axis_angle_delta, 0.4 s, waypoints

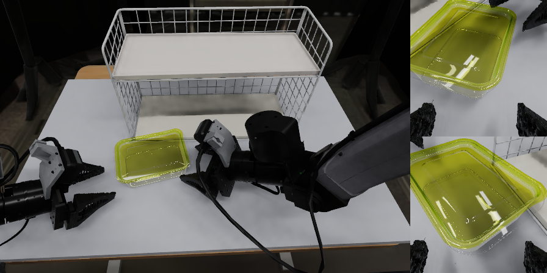R 246 33 44, 36 82 -45, 91 -41 0, 78. L 203 208 50, 45 -77 -44, -86 -52 3, 65. Camera -18 31 464, 62 -5 -78, -5 -100 2

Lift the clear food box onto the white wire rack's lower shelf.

right position: 1.0 2.5 -2.4; rotation: -0.41 0.56 -0.72 1.8; gripper: 7.8
left position: 3.0 -1.5 -1.9; rotation: 0.40 -0.64 0.66 3.0; gripper: 6.5
